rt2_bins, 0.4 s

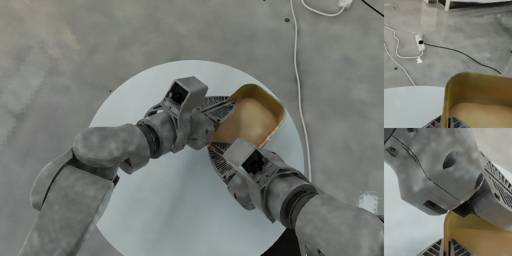R 517 148 81, 55 45 -70, 73 -67 15, 3. L 621 115 79, 54 -63 -57, -68 -72 16, 3. Camera 328 185 705, 35 2 -94, 2 -100 -1

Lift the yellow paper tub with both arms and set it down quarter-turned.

0 144 125 123 129 128 103 253 140 116 123 128 128 103 253
